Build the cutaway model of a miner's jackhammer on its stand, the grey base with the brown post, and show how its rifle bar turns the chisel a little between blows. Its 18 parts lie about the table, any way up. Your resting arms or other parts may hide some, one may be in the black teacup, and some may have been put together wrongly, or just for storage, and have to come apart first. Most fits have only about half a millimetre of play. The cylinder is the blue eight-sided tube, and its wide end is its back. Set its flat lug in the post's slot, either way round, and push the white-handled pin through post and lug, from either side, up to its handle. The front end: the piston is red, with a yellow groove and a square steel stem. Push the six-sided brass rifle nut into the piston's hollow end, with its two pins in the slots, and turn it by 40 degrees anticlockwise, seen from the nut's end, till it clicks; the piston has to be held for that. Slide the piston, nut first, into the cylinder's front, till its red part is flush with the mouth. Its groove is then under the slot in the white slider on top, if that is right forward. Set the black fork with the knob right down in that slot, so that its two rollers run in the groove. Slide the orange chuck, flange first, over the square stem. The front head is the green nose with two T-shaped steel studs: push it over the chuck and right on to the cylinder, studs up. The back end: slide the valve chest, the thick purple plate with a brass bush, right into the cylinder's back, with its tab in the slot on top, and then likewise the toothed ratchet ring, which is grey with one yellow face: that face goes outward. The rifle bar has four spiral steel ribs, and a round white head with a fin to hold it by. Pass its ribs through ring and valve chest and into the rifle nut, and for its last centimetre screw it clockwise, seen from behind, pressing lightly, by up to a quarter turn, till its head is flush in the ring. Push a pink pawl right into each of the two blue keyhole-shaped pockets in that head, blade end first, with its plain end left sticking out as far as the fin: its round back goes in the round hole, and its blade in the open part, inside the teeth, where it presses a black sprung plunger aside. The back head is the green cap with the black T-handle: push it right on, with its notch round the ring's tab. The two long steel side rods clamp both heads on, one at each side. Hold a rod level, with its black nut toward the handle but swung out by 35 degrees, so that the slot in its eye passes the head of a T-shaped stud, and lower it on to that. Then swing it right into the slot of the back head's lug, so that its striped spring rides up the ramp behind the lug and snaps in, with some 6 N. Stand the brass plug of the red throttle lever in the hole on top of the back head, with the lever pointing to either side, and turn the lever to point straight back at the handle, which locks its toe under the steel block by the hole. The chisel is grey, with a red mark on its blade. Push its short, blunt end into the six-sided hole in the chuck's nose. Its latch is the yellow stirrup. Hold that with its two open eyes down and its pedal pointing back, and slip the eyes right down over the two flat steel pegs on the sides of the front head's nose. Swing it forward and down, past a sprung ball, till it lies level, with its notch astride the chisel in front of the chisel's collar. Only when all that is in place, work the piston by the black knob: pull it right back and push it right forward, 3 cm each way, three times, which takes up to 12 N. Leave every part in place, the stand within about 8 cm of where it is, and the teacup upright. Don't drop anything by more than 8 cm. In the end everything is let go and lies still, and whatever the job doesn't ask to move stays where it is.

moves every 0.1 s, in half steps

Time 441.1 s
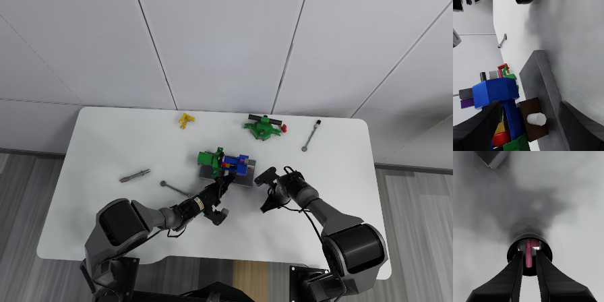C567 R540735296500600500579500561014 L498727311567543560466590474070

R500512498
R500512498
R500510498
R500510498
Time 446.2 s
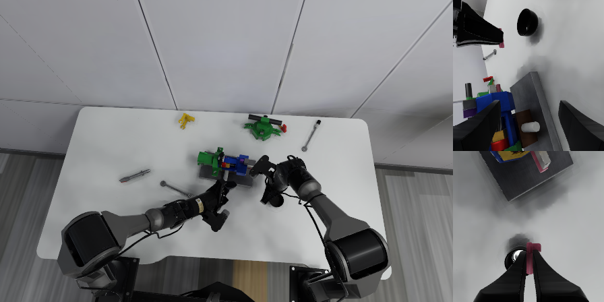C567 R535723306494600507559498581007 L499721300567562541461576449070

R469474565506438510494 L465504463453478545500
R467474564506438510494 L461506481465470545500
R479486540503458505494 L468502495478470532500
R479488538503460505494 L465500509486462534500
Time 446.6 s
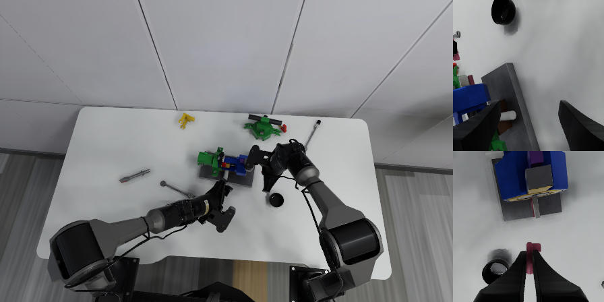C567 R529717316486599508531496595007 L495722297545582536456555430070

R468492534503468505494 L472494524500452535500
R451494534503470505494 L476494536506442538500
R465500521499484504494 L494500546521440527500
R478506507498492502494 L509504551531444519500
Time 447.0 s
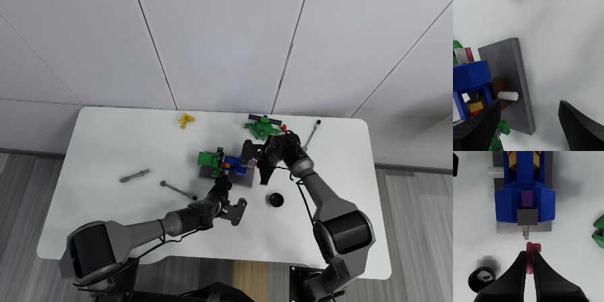C567 R524715322483598509518494598007 L494722302519585549469552421070

R492510498 L508502537524464510500
R498512498 L501500523515480505500
R498512498 L493498513507492504500
R498512498 L492498508505496503500
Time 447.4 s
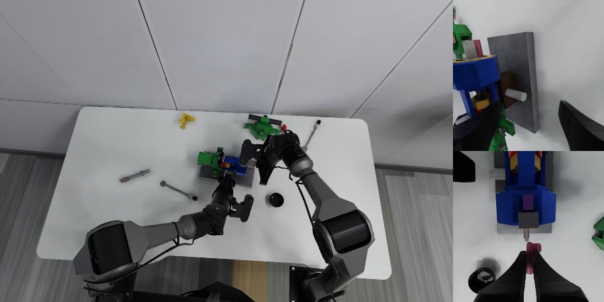C567 R524715322483598509517494598007 L496722305512581557477558422070

R498512498 L494496507
R498512498 L493498505
R498512498 L493498505
R498510498 L493498505
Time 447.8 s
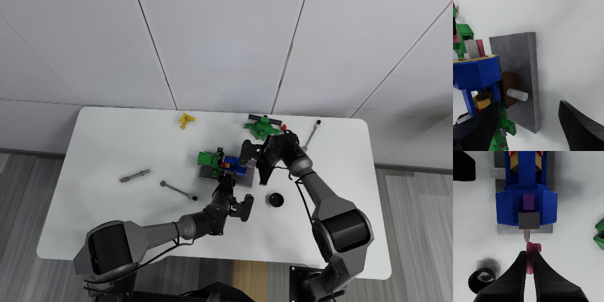C567 R524716322483598508517495598007 L496722305512581557477558422070

R500506500 L493498503
L493498503
L493500503
L493500505
L493500505
L493498505
L491500504
L493500505
L493500505
L493500505
L493498505
L493500505
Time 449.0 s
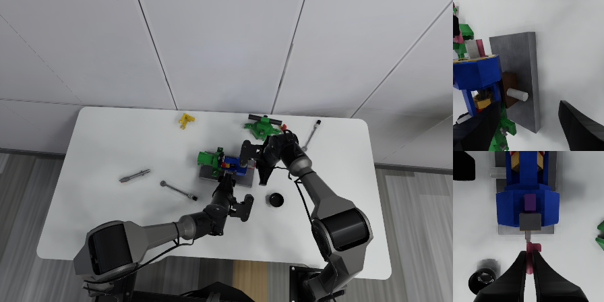C567 R523717322483598507517496598006 L496722305512581557477559422070

L493500503
L493500503
L493500503
L493500503
L493500503
R496498499496500509494 L493500503
R494498499492502517494 L496500501
R490498500493500515494 L496500501
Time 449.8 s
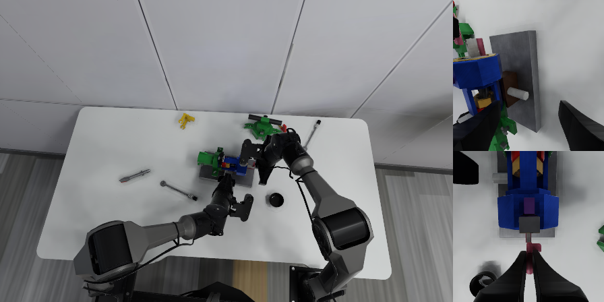C567 R522716322478597505517499598006 L495722305511581558477559423070

R488500499496500507494 L496500501
R490500500
R490500500 L496500501
R485500501
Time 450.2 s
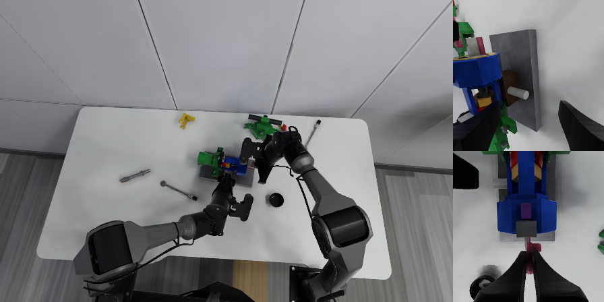C567 R521716322476597505517500599006 L495722305511581558477559423070

R488502499
R490502498
R494502499
R494500499
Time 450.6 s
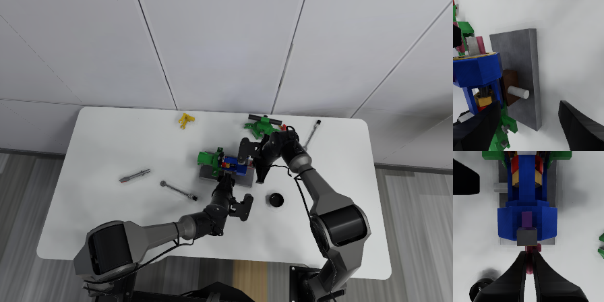C567 R520717323476597505517500599006 L495722305511581558477559423070

R497500497
R497500497
hold
hold
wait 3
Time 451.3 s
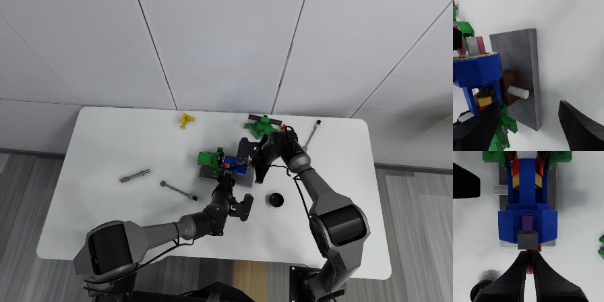C567 R519716322475597504517500598006 L495722305511581558477559423070

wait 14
R498502500
R496502501
R496502501
R496500501
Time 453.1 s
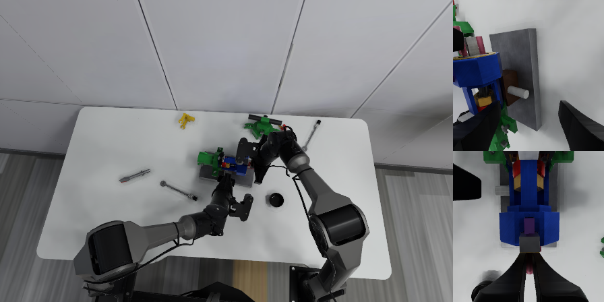C567 R518717322476597504517500598006 L495722305511581558477559423070

R496500501
R493500503
R493500503
R493500503
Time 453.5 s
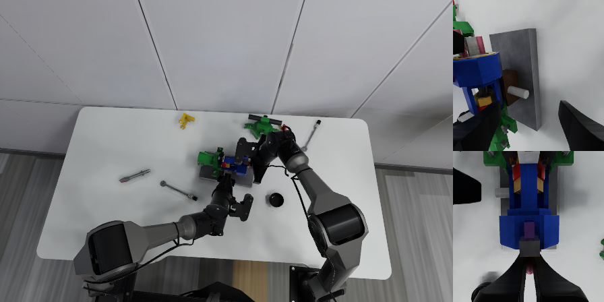C567 R517717322476597504517500598006 L495722305511581558477559423070

R493500503
R491500502
R491500502
R491500502
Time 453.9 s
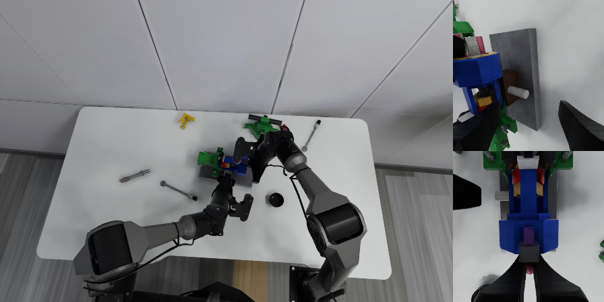C567 R516717323476597504517500599006 L495722305511581558477559423070

R491502502
R489502502
R487500503
R487502501
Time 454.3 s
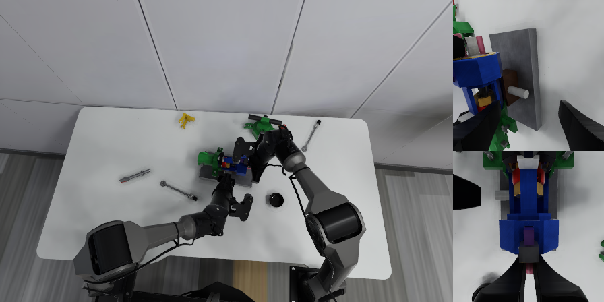C567 R516717323477597503517501599006 L495722305511581558477559423070

R487502501
R487502501
R488502499
R488502499
R500500500500500500494
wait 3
R498500500500500500514
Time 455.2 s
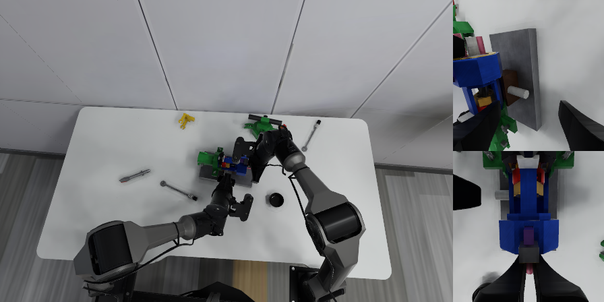C567 R516717323477597503517501599008 L495722305511581558477559423070

R500500500500500500508
hold
hold
R502500498
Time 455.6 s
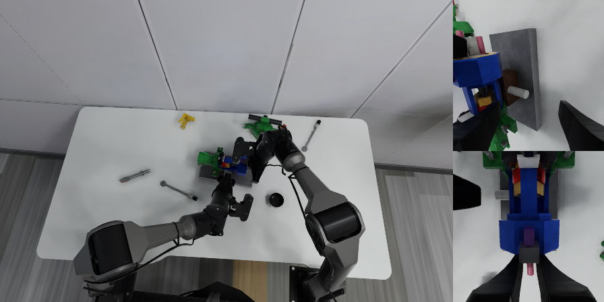C567 R516717323477597503517501599014 L495722305511581558477559423070

R506500499
R511502498
R515504497
R515504497
R511500498
R509500498
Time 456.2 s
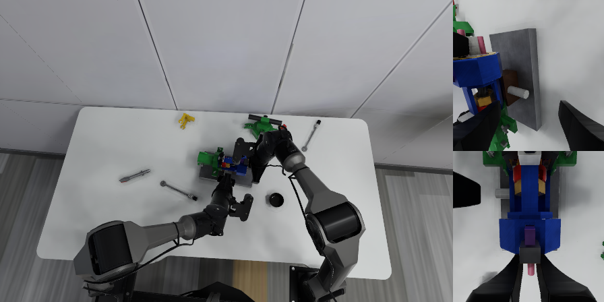C567 R517717322478597503517501599014 L495722305511581558477559423070

R509500498
R509500498
R509500498
R509500498
R509498498
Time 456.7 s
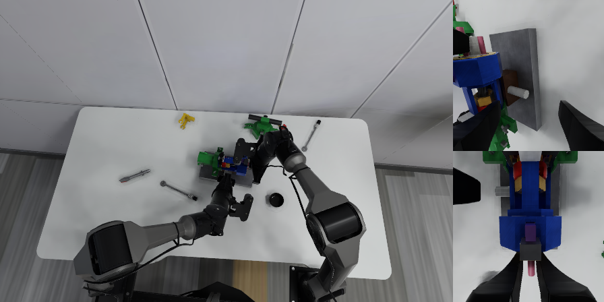C567 R518718322478597503517501599014 L495722305511581558477559423070

R504498499
R502494502
R499492504
R499492504
R499494504
R499494504
R497494503
R497494503
R497494503
R497494503
R497494503
R498494502
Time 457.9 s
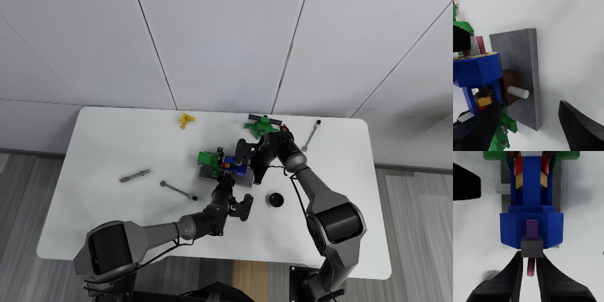C567 R518718322478597502517502599014 L495722305511581558477559423070

R500494502
R500496502
hold
hold
hold
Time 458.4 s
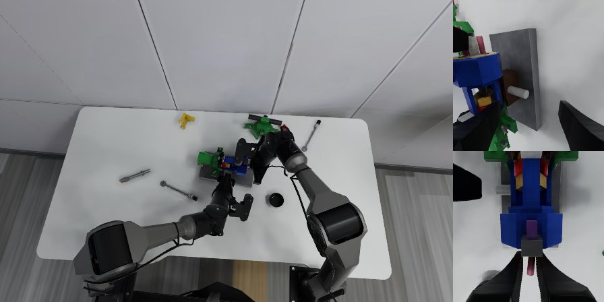C567 R518717322478597503517501599014 L495722305511581558477559423070

R500500502500500500494
R500500502500500500494
R500500502500500500492
R500500502500500500493
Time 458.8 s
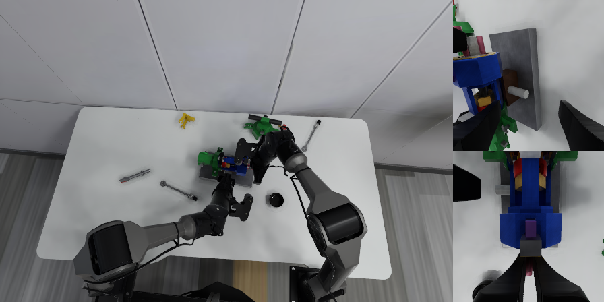C567 R518717322478597503517501599007 L495722305511581558477559423070

R500500500500500500494
R500500500500500500495
R500500500500500500495
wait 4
R502498500
R502496498
R504494499501500504494
R506494499502502509494
R506498499503502513494
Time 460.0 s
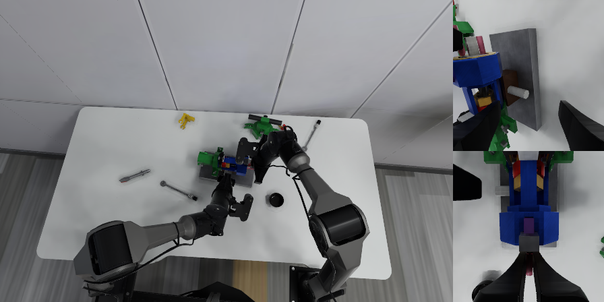C567 R519716322475597504518501598007 L495722305511581558477559423070

R504502499503502513494
R500502500502500509494
R498502500
hold
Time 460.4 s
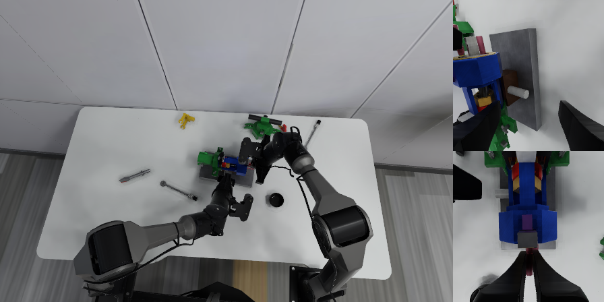C567 R519716322470595505518500598007 L495722305511581558477559423070

hold
hold
hold
hold
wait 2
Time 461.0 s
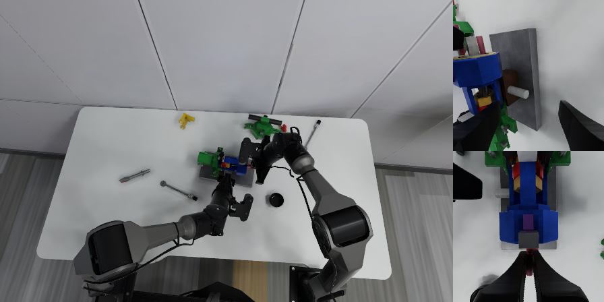C567 R519717322470595505518500598007 L495722305511581558477559423070

hold
hold
R500500500
R500502500
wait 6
R528502494
R558504490
R561502491
R563518492
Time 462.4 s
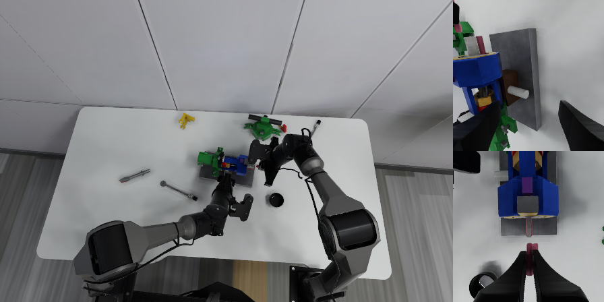C567 R526718321470595505518501598007 L495722305511581558477559423070

R563534492
R568548491498500500494
R548534494
R544536494
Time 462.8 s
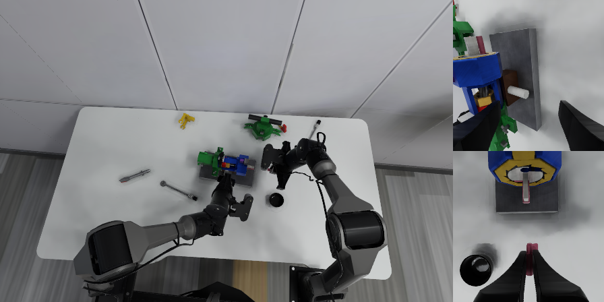C567 R536723320470595505519501598007 L495722305511581558477559423070

R545544492
R545548490
R541546491
R530536492
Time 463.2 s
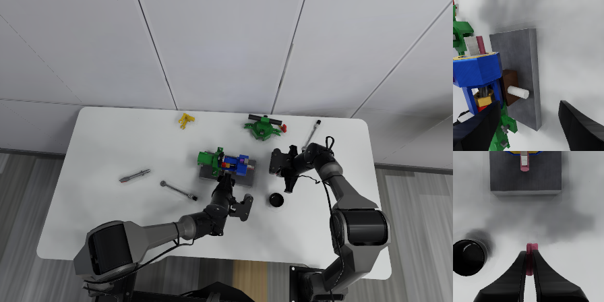C567 R543728318469595506519500598007 L495722305511581558477559423070

R520534494
R511532496
R505532495
R503530495
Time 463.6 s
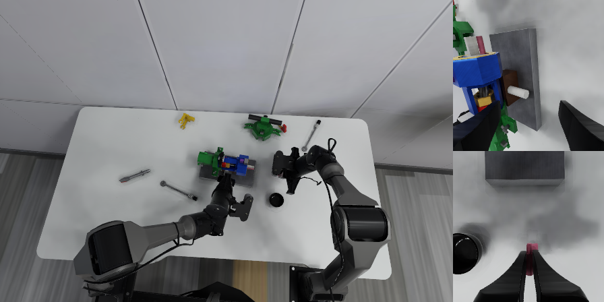C567 R545732318469595506518500598007 L495722305511581558477559423070

R503528495
R503528495
R505528495
R503522495
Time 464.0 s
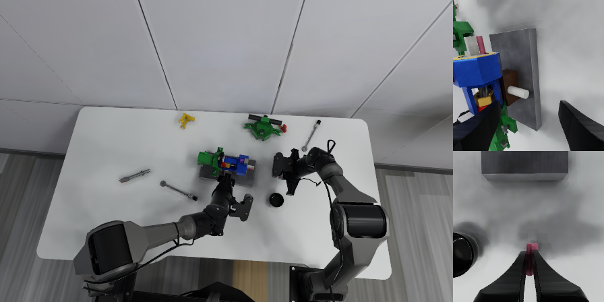C567 R546735318469595506518500598007 L495722305511581558477559423070

R501516494
R501512496
R501512496
R501512494
R501510496
R501510496
R499510494
R499510496
R499510496
R501510494
R499510494
R499510496
R499510494
R499510494
R499510496
R499510496
R499510494
R501510496
R499510496
R499508496
R501508496
R501510496
R501508496
R501508496
R501510496
R501510496
R501508496
R501512496
R499514496
R501518496
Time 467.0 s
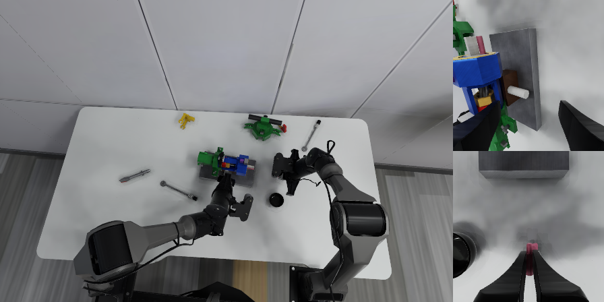C567 R546736318469595506518500598007 L495722305511581558477559423070

R499520494
R499520494
R499520494
R499520494
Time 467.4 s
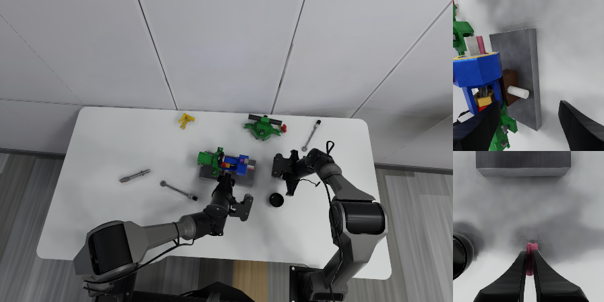C567 R546738318469595506519499598007 L495722305511581558477559423070

R499520494
R499518494
R499518494
R499520494
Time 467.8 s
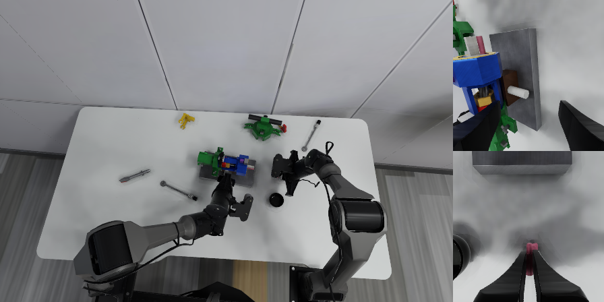C567 R546739319469595507519499598007 L495722305511581558477559423070

R499520494
R499518494
R500516492494498501494
R500516490494498501494
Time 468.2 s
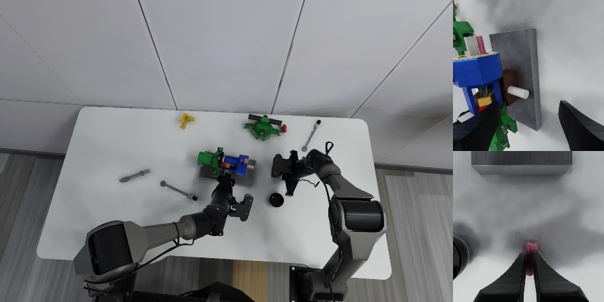C567 R546739319469595507518499598007 L495722305511581558477559423070

R500500500500500500494
R500500500
hold
R499502496
R499502496498500500518
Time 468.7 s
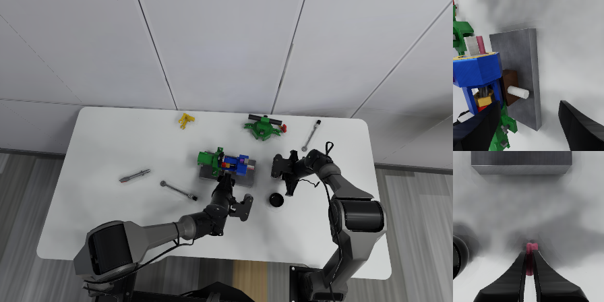C567 R546739319469595507518499598009 L495722305511581558477559423070

R499502496498500500518
R499502496498500502512
R499502496
R498502498
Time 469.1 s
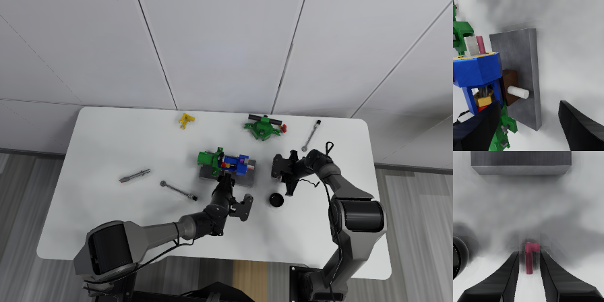C567 R545739319469595507519498598023 L495722305511581558477559423070

hold
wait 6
R507502495489498493500
R512500494480496487500
R516504491471494481500
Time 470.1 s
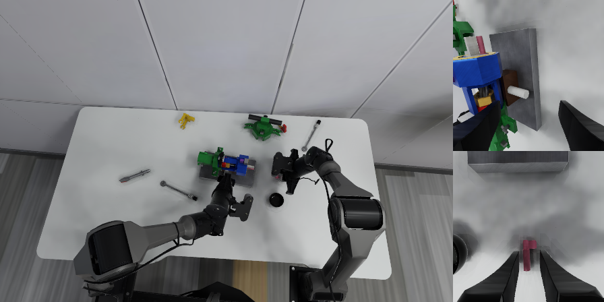C567 R547739319471596503519503598023 L495722305511581558477559423070

R519510488470492479500
R513510487477494485500
R507506487486496491500
R502504490493498496500
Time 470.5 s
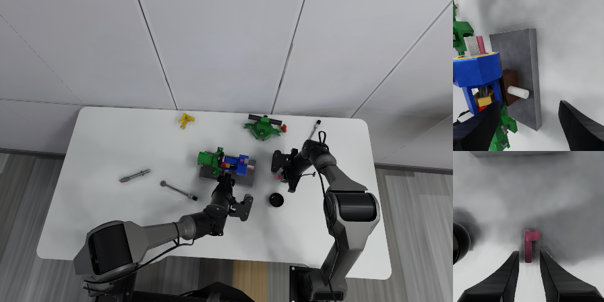C567 R549740318478597492517512598023 L495722305511581558477559423070

R499502496
R499502496
R499502496
R499502496
R499502496
R499502496
hold
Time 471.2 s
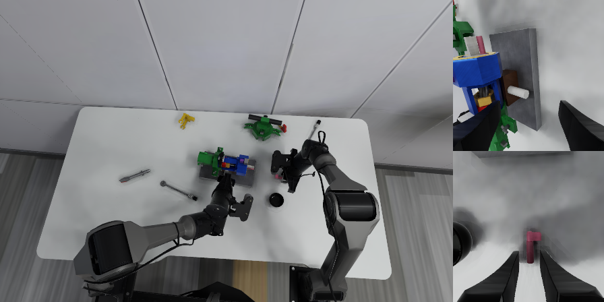C567 R549740318478597491517513598023 L495722305511581558477559423070

hold
hold
R502504500
R502506502
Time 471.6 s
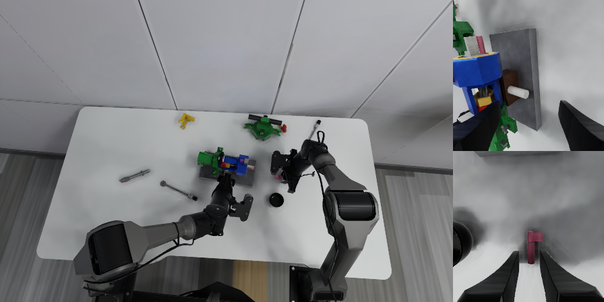C567 R549740318479597490516514598023 L495722305511581558477559423070

R500508502
R500510502
R500512502
R500500500
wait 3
R500502500500500500477
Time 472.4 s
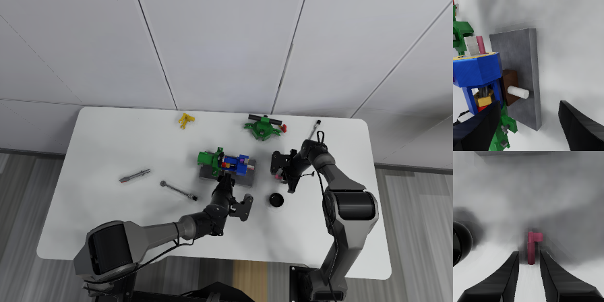C567 R549740318479597490516514598023 L495722305511581558477559423070

R500502500500500500477
R500502500500500500490
R500502500500500500494
R500500500500500500494
R500500500500500500494
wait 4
R499472504502500500494
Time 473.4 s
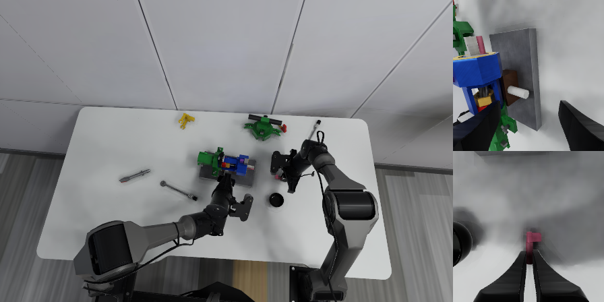C567 R549740317479597489516514598007 L495722305511581558477559423070

R497446505504500499494
R465418509511500505494
R433400514519502508494
R407396512522502513494
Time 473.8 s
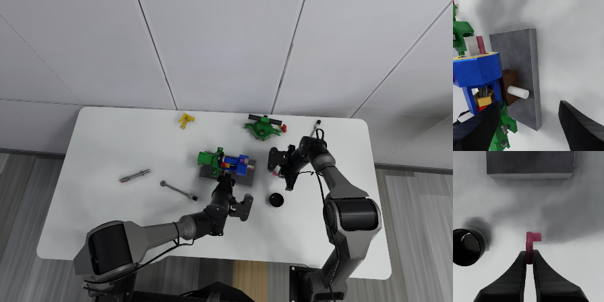C567 R543730319478597495515509598007 L495722305511581558477559423070

R395396513523504517494
R416424510517506514494
R445452508510506510494
R466474507505504505494
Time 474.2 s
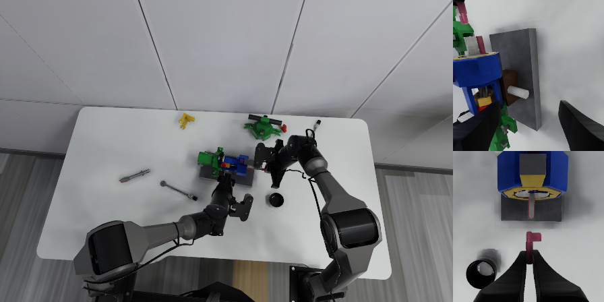C567 R531720320473596502515502599007 L495722305511581558477559423070

R475480509505504505494
R477480509505504505494
R478482507505502503494
R477482509505502503494
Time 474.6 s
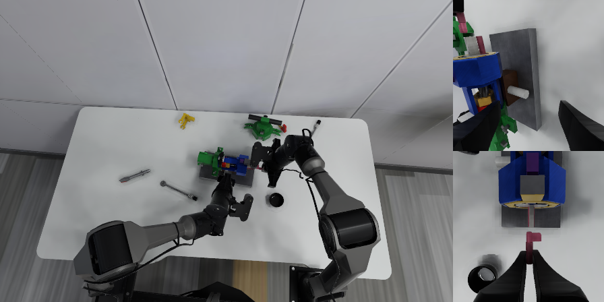C567 R528719320473596503516502599007 L495722305511581558477559423070

R482484508505502505494
R490486508503502503494
R492486508
R492486508
